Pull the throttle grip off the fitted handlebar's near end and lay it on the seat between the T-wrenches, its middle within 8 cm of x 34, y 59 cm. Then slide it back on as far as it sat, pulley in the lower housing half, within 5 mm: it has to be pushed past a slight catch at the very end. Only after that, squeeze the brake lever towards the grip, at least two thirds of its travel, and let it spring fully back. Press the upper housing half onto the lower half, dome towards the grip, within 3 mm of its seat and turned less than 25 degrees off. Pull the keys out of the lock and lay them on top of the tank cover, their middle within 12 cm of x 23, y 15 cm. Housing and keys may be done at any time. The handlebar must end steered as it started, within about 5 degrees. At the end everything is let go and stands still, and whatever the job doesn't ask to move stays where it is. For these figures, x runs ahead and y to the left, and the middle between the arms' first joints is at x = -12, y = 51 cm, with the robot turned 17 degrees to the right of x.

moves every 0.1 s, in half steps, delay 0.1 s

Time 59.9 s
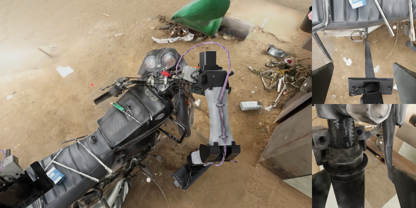C559 R567660377523577559529436572087 L397667261471588538577498563087

R531520522499494494500
R520528506496492495500
R512528496496492495500
R505522482495492497500
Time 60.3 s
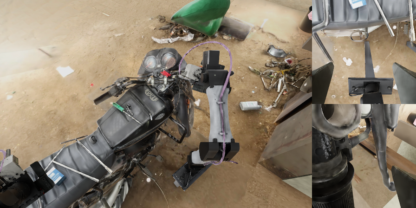C559 R571662380524576561529435570087 L397667261471588538577498563087

R500520471495494497500
R497518465495494497500
R494522453494496498500
R492524445494498498500
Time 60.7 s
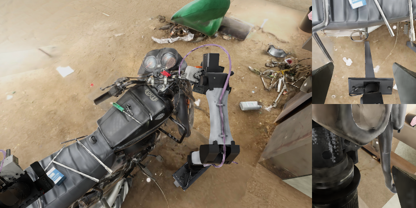C559 R571664380524574562527433569088 L397667261471588538577498563087

R487526442493498500500
R485526445492498502500
R485528450491498503500
R484528454490498505500
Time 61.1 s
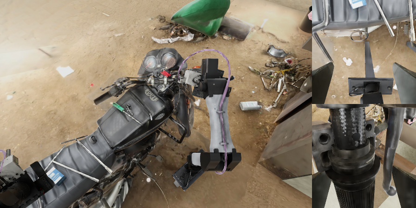C559 R570664375526573563525431568088 L397667261471588538577498563087

R486528463490498505500
R484530461490498505500
R484532459490496505500
R482532458488496507500
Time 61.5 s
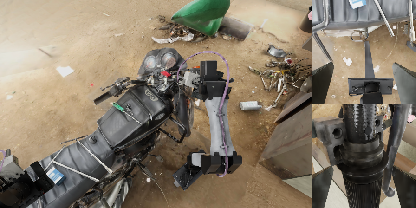C559 R569664373527572564525431568088 L397667261471588538577498563087

R482534458488496507500
R483532463488496507500
R485532464489496510500
R484532466489496510500
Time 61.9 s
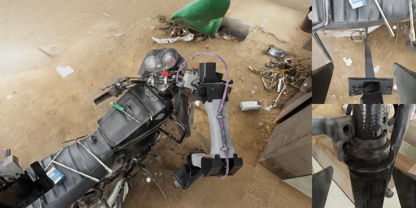C559 R569664372528572564524430567088 L397667261471588538577498563087

R484532466487496509500
R484532466487496509500
R484532466487496509500
R484532466487496509500
R484532466487494509500
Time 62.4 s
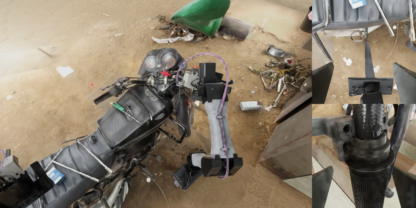C559 R569664372528571564525430567088 L397667261471588538577498563087

R490526479487494509500
R494518491487494509500
R498512503487494509500
R502506516489494510500
R502502523492492509500
R504498524493492507500
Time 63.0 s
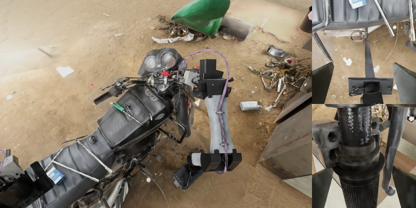C559 R570663375528573562526432568088 L397667261471588538577498563087

R500488514492492505500
R496478507493492503500
R481460485496492502500
R467444467499494502500
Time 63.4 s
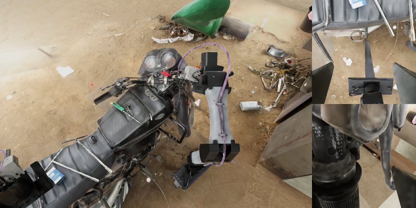C559 R570662379526576559527435572088 L397667261471588538577498563087

R457432456
R454428464508498503500
R447434475504492512500
R437440488500488522500
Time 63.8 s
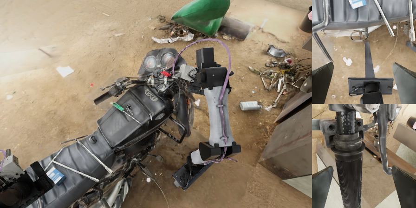C559 R562653372521578559525438574088 L397667261471588538577498563087

R430452505507480530500
R424466518509472537500
R421476516509468541500
R416478515506464542500
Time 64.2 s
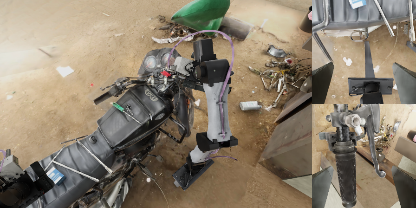C559 R552645374506578563528438573088 L397667261471588538577498563087

R411492524500466540500
R410504533495468537500
R423512527492474531500
R434528529487480520500
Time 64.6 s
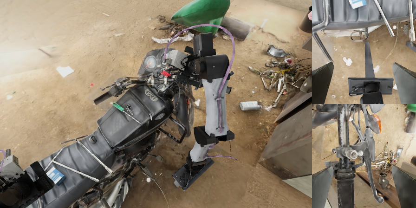C559 R540644380483576563530443577088 L397667261471588538577498563087

R443536530486486510500
R447546537485488505500
R467534526489492502500
R472532529494496501500
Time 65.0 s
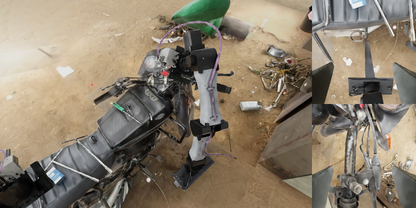C559 R531652387476581554528452583088 L397667261471588538577498563087

R471532534498498499500
R468550539495498497500
R483548527492500495500
R485556531491500492500
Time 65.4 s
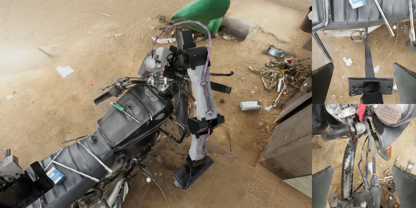C559 R525657393475581553528453584088 L397667261471588538577498563087

R483558537495502492500
R478564541497500491500
R487556527494500491500
R490548522494500491500
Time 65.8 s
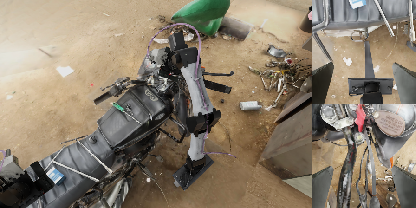C559 R521665400477582553528454584088 L397667261471588538577498563087

R493538522495502492500
R491538521497500493500
R493538519496500495500
R496532514496500495500
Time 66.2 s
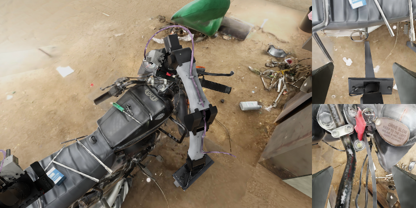C559 R519671404480583552528454584088 L397667261471588538577498563087

R496528509496498495500
R496526509496498495500
R497526508496498495500
R496524509496498495500
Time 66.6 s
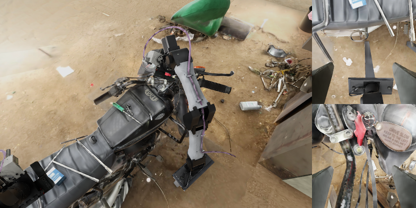C559 R518674406481583552529454584088 L397667261471588538577498563087

R496524509497498493500
R498518506497498493500
R501512503
R504506500
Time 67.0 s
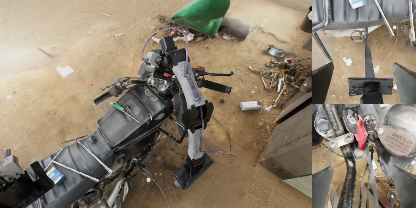C559 R517677407482584551528455585088 L397667261471588538577498563087

R504502500
R503502499
R503502499
hold
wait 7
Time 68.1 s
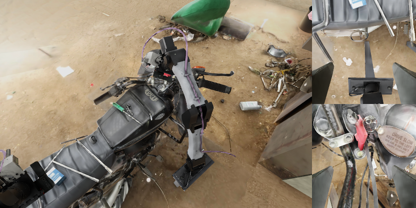C559 R517677408483584551528455585088 L397667261471588538577498563087

hold
hold
hold
hold
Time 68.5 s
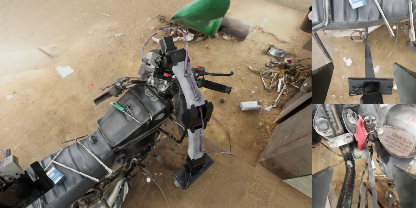C559 R517677408483584551527454585088 L397667261471588538577498563087

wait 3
R498512506499500502460
R496520514499500502460
R493526522501500503460
R493526526502500501479
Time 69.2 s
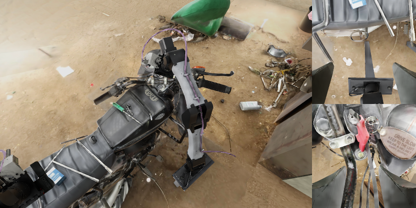C559 R517679408483585550526455585045 L397667261471588538577498563087

R493530526500500500487
R493530526
R491530525
R491528525
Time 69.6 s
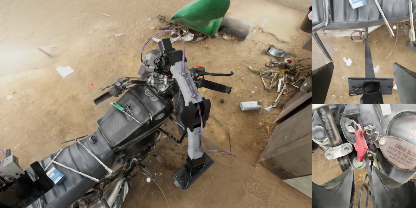C559 R516683412483585550526455585028 L397667261471588538577498563087

R490526522
R490524520
R491520518
R491512513
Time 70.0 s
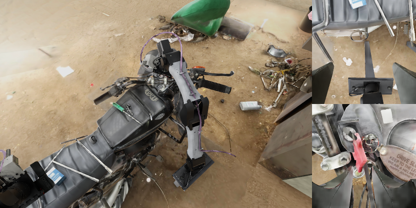C559 R515687415483585550526455585028 L397667261471588538577498563087

R491512513
R490510515
R489512514
R489514514
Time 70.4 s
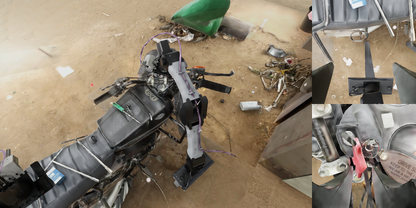C559 R514689416483585550526455585028 L397667261471588538577498563087

R491512511
R490508508
R491504506
R492502505
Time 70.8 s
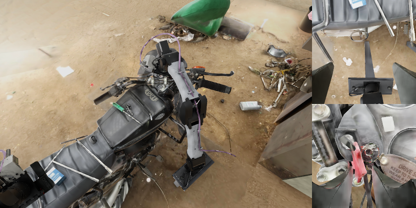C559 R514691417483585550526455586028 L397667261471588538577498563087

R492502505
R492502505
R492500505
R492500505
R492500505
R492498505
R492500505
R492500505
R492500505
R492500505
R492500505
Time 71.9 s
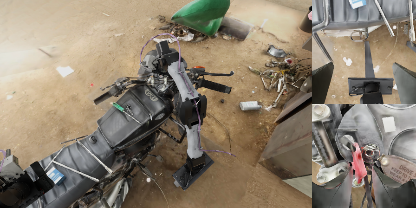C559 R514691417483585550526455585028 L397667261471588538577498563087

R493500503
R494500501
hold
hold
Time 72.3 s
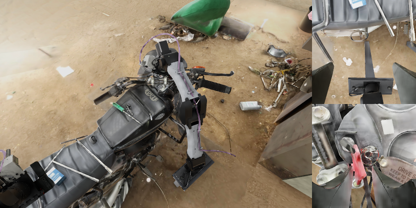C559 R513691417483585550526455585028 L397667261471588538577498563087

R499500502501500503472
R499500502501500503472
R500496507504500500486
R502496508503500499486
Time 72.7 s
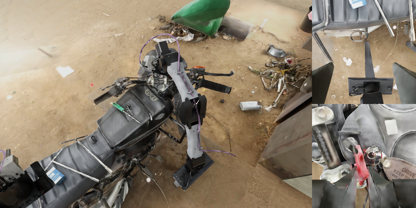C559 R513691417482585549527456586015 L397667261471588538577498563087

R502498508503500499486
R500496507
R500496507
R500496507
R502496508
R500496507
R500496507
R497488505
R493480503
R490470501
R488460497
R488446490509496504490
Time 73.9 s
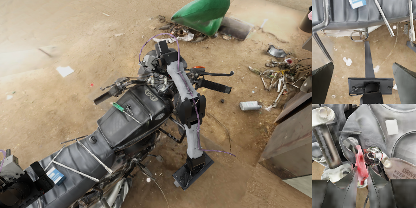C559 R512691416483586547527458587013 L397667261471588538577498563087

R488434485512494508490
R491424480514494511492
R492410476516494515493
R493410481516494515494
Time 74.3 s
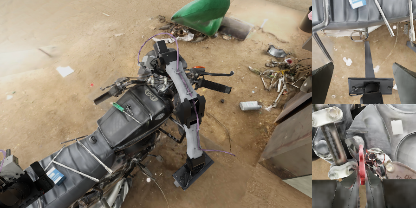C559 R511690414483587546526459588007 L397667261471588538577498563087

R497420486516496512495
R499434490513496509495
R500440488512498508495
R500440488512498508495
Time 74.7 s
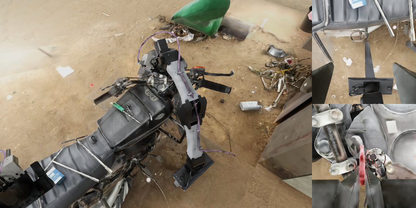C559 R510687413480586547526458587007 L397667261471588538577498563087

R502438489512498508495
R501438491513498509495
R500440493513498509495
R501442491512498508495
R501442491512498508495
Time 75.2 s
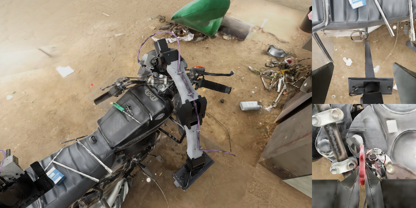C559 R510686413480586547526458587007 L397667261471588538577498563087

R501442491513498509495
R501442491513498509495
R501442491512498508495
R501444491512498508495
R501444491512498508495
R501444491512498508495
R501444491512498508495
R501444491512498508495
R501444491512498508495
R503446492512498508495
R503458492509498504495
R502478497
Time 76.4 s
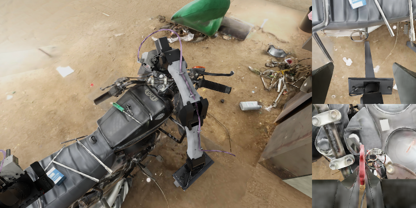C559 R510680412477583551527455585007 L397667261471588538577498563087

hold
R502504501
R502506501
R502506501
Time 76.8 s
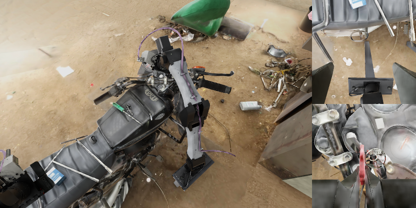C559 R510678412476582552527454585007 L397667261471588538577498563087

R482502479491500511495
R463496455484498521495
R463494462487500520495
R458492459480506523495
R458498454469512523495
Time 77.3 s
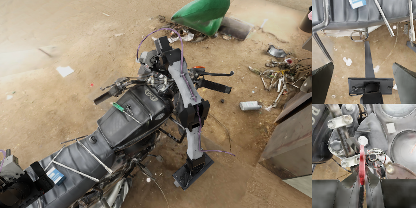C559 R507678407471584546528461588007 L397667261471588538577498563087

R449510458463518528495
R437538464458520532495
R436562463449520531495
R436560459446520532495
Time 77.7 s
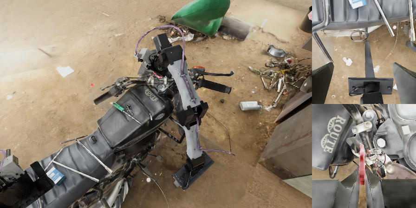C559 R501674398462585537538478590007 L397667261471588538577498563087

R433558460446520532495
R434558458444520528495
R435566456439518525495
R434576458435516523495
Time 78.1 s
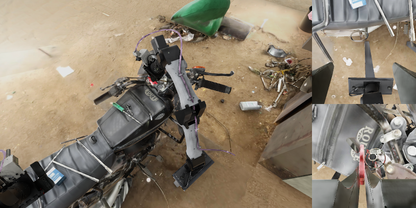C559 R493677391451584523547504588007 L397667261471588538577498563087

R434574462437516521495
R437572457434514517495
R438576456431512515495
R437578457430510512495
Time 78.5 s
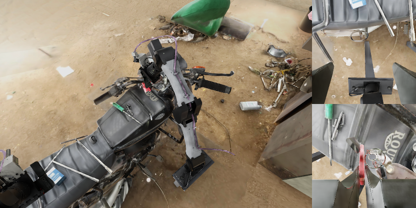C559 R485683385442582505551531580007 L397667261471588538577498563087

R453558472449508510495
R459552476459508509495
R464548479466508509495
R468552472465506506495
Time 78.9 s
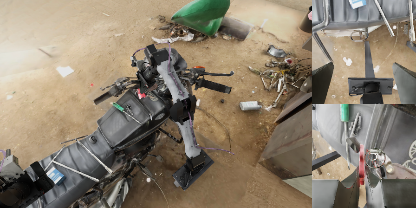C559 R479691381438578489551551569007 L397667261471588538577498563087

R477532473471506505495
R482520479481504504495
R488520485488504504495
R493524486489502502495
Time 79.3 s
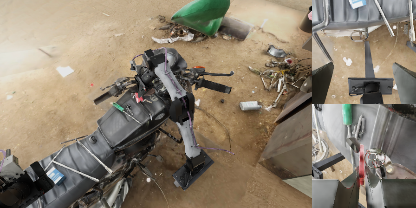C559 R475696379436575482551559563007 L397667261471588538577498563087

R495516482490502501495
R495514485492502502495
R494516487493502500495
R494518487493500500495
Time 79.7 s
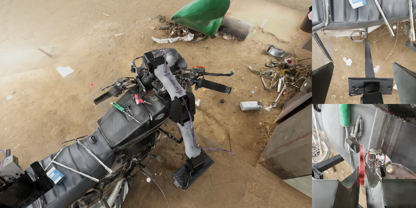C559 R475699378436574482552560561007 L397667261471588538577498563087

R496518488493500500495
R496514488493500500495
R498510489493500500495
R498506489
